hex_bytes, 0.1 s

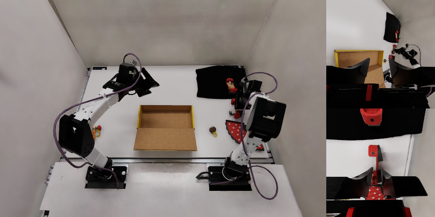R 436 902 592, 4 84 54, 100 -1 -6, 23. L -74 715 592, 50 58 64, 71 -70 7, 66. Camera 946, -2 84 54, 100 2 0

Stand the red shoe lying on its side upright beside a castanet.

800800800800800800BD48008008008008008003C0
